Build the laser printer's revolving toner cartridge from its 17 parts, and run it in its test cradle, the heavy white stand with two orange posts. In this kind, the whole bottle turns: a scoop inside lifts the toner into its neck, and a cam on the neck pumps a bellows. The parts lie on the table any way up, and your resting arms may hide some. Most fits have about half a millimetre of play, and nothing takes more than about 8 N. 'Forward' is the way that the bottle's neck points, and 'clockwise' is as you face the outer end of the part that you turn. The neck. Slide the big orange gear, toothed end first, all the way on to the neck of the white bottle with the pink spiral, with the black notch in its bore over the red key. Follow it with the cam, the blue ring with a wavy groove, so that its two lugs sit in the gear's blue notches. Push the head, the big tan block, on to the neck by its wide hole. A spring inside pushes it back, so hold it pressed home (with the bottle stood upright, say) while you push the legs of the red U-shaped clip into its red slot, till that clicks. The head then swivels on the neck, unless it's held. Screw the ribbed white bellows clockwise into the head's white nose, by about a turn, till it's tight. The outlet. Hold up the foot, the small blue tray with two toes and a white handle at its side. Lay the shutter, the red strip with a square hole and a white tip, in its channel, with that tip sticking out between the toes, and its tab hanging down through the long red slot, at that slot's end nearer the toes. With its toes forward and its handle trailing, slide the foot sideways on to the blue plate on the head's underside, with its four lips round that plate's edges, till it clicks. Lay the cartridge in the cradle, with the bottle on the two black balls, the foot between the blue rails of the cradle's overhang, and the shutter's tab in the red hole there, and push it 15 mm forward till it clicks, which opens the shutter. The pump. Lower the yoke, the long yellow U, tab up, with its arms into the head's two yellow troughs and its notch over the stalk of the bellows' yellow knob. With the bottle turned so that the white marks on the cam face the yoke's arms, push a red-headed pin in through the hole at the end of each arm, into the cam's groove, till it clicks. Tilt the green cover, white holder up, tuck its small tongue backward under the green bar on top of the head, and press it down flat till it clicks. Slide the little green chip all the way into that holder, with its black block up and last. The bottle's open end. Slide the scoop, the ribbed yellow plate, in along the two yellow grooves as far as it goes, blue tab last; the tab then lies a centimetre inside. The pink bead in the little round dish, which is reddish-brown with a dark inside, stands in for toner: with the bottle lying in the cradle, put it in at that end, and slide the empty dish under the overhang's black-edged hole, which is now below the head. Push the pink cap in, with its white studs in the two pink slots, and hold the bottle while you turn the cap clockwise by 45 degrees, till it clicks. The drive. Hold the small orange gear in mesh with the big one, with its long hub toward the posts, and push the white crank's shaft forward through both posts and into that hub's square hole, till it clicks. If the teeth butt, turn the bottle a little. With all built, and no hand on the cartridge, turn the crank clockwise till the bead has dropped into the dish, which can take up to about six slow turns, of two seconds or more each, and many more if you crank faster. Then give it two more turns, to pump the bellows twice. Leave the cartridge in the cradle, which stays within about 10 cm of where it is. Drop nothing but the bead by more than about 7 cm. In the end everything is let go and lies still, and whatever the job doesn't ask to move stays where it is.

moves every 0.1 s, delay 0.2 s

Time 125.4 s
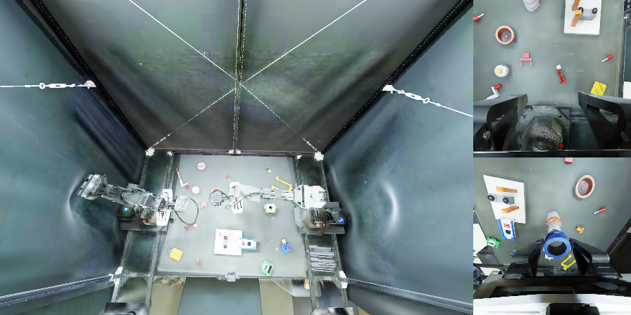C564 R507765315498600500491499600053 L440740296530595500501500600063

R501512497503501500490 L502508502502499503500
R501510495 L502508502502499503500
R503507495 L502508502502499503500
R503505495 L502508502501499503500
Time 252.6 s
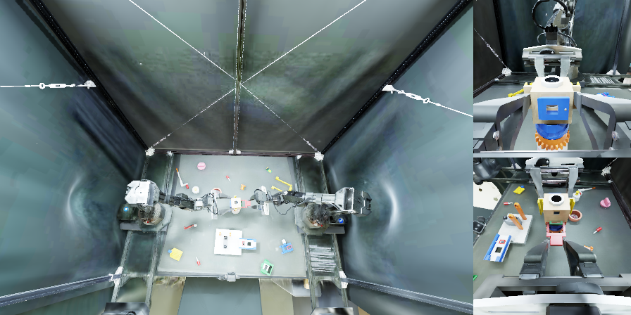C564 R525774315416554494495502600024 L507767313600498508492500600052

R497501500 L498508501
R497500500 L498509501500500503490
R498500500 L498509500500500503490
R498499500 L498508501
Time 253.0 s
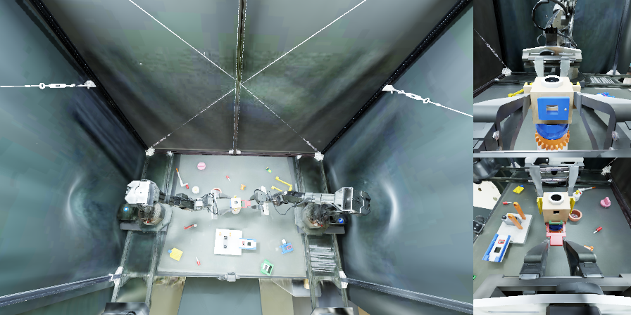C564 R524775316416554494495502600024 L507767313600498508492500600052

R498499500 L498508501
R498499500 L498508500
R498499500 L498508500
R498499500 L498509500500500503490
R497498500 L498509500500500503490
R498499500 L498508500
R499499500 L498508500
R500499500 L498508500
R500498500 L498509500500500503490
R500498500 L498509500500500503490
L498508500
L498508500
R500498500 L498508500
R500498500 L498509500500500503490
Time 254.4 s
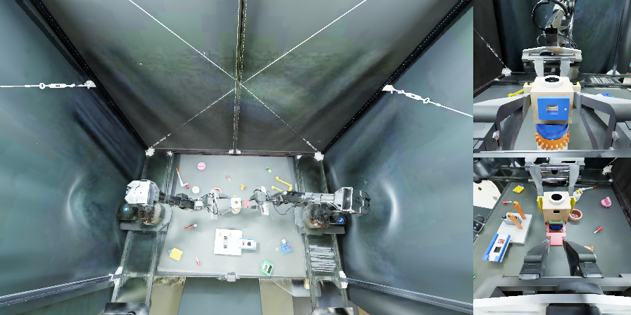C564 R524775315417555494494502600024 L507767313600498508492500600052

R499498500 L498509500500500503490
R499498500 L498508500
R499498500 L498508500
R499498500 L498508500
R499498500 L498508500
R500498500 L498509500500500503490
L498509500500500503490
L498508500
L498508500
L498508500
R500498501 L498508500
R500498501 L498509500500500503490
R499499500 L498509500500500503490
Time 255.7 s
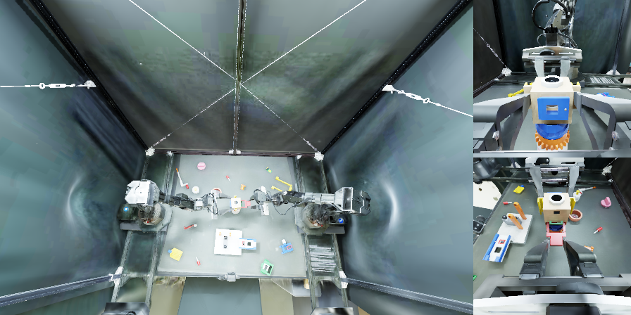C564 R524775315416554494494502600024 L507767313600498508492500600052

R498499500 L498508500
R497499501 L498508500
R496499500 L498508500
R497499500 L498509500500500503490
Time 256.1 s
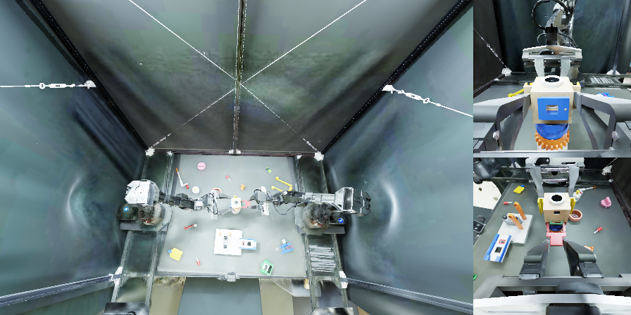C564 R524775315416555494494502600024 L507767313600498508492500600052

R497499500 L498509500500500503490
R497498501 L498508500
R498499500 L498508500
R497498500 L498508500
R497498500 L498508500
R497498500 L498509500500500503490
R498498500 L498509500500500503490
R498498500 L498508500
R498498500 L498508500
R498498500 L498508500
R498498500 L498509500500500503490
R498498500 L498509500500500503490
R498499500 L498508500
L498508500
L498508500
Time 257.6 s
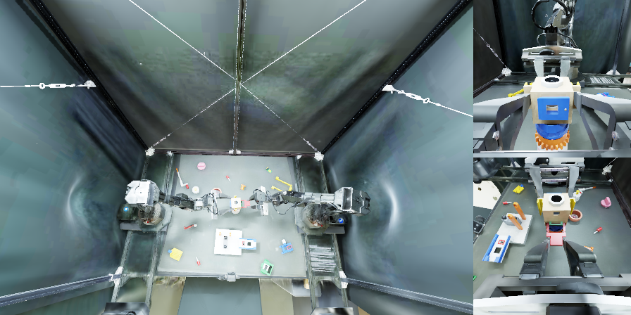C564 R524775315417555494495502600024 L507767313600498508492500600052

L498508500
L498509500500500503490
R498499499 L498509500500500503490
R496499499 L498508500
R494499499 L498508500
R493500499 L498508500
R493500500 L498509500500500503490
R494501499 L498509500500500503490
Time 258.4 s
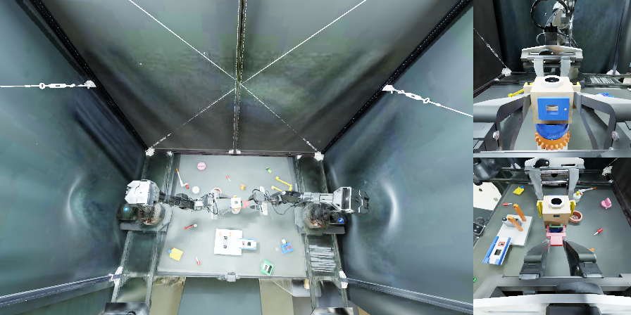C564 R522775315416554494495503600024 L507767313600498508492500600052

R494501499 L498508500
R494501499 L498508500
R494500500 L498508500
R494501499 L498508500
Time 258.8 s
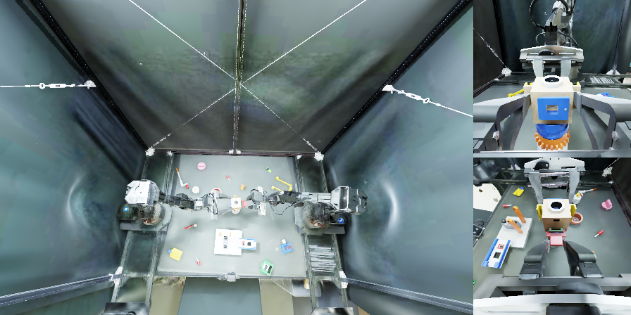C564 R520774315416554494495503600024 L507767312600498508492500600052

R494501499 L498509500500500503490
R494501499 L498509500500500503490
R494501500 L498508500
R494500499 L498508500
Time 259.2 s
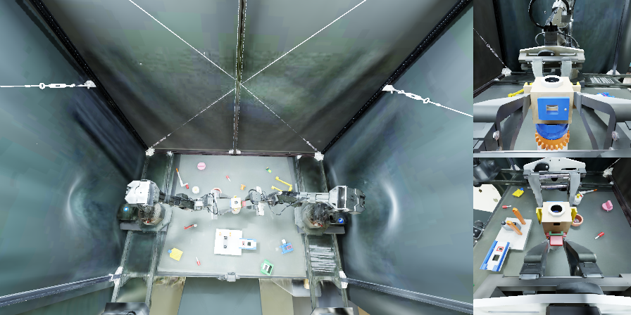C564 R518774315416554494494503600024 L507767312600498508492500600052

R494501500 L498508500
R494501499 L498509500500500503490
R496501499 L498509500500500503490
R500500500 L498508500
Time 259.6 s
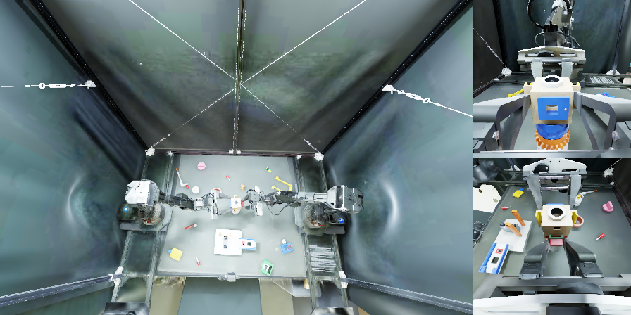C564 R516775315416554494495503600024 L507767313600498508492500600052

R500500500 L498508500
L498508500
L498508500
R500501500500500500518 L498508500
R500501500500500500518 L498508500
